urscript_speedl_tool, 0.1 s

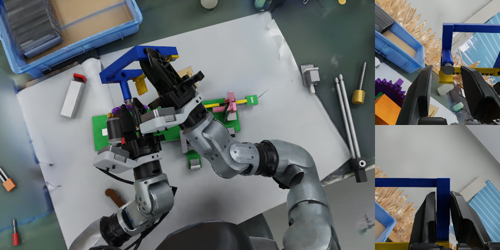R -63 517 203, -59 -40 70, 67 -73 14, 14. L -103 609 142, -27 -6 96, 67 -73 14, 33. Camera 824, 0 98 18, 100 0 0

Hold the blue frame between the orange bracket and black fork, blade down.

speedl(in_tool([0.000, 0.000, 0.000, 0.00, 0.00, 0.00]), a=5) # right
rq_move(255) # right
speedl(in_tool([0.002, 0.004, 0.009, 0.00, 0.00, 0.00]), a=5) # left
rq_move(150) # left
